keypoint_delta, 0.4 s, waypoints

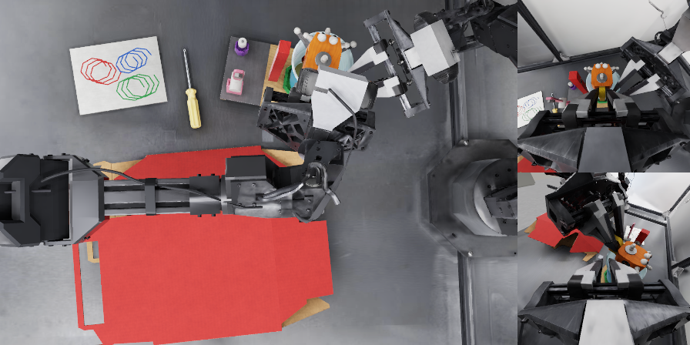R 174 725 167, -84 40 -37, -45 -14 88, 12. L 134 703 172, 15 63 76, 98 2 -21, 12. Camera 867, 7 100 6, 100 -7 0

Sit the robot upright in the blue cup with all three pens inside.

R539472515500498497496496505 L499501500500500501500500501
